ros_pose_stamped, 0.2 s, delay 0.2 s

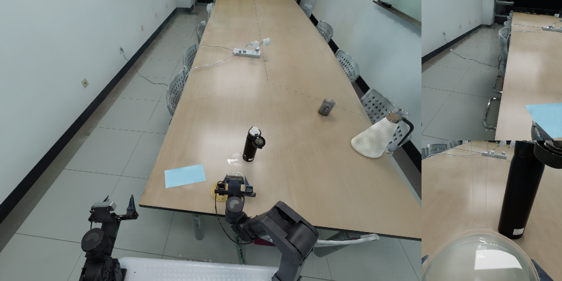R 377 -142 120, 99 -12 -8, -11 -99 9, 75. L 241 320 160, 100 8 -3, 8 -100 3, 87. Camera -61 -41 860, 66 2 -75, 4 -100 1
right_pose: {position: {x: 0.3765, y: -0.1423, z: 0.1200}, orientation: {x: 0.734, y: -0.009, z: 0.675, w: 0.072}}
right_gripper: {position: 0.0748}
left_pose: {position: {x: 0.2406, y: 0.3196, z: 0.1599}, orientation: {x: -0.716, y: -0.042, z: -0.696, w: 0.018}}
left_gripper: {position: 0.0874}

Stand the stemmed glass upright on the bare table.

right_pose: {position: {x: 0.3839, y: -0.1949, z: 0.1372}, orientation: {x: 0.723, y: -0.010, z: 0.683, w: 0.103}}
right_gripper: {position: 0.0641}
